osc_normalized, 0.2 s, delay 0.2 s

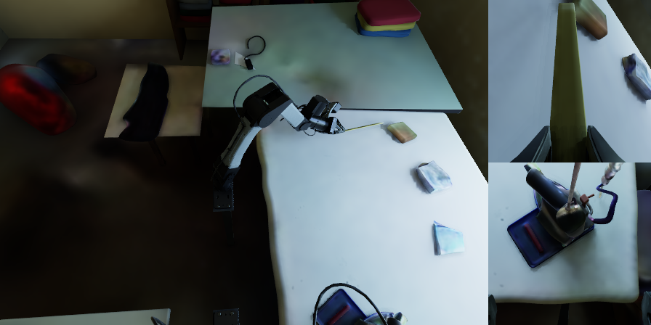R 274 -306 319, 49 2 -87, 2 -100 -1, 98. L 506 473 73, 90 -2 -43, 32 -64 70, 25. Camera 55 -208 967, 3 52 -85, 100 -6 0

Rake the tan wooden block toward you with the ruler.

[0.000, 0.000, 0.000, 0.000, 0.000, 0.000, -1.00, 0.131, 0.001, 0.066, -0.222, -0.035, 0.005, 1.00]
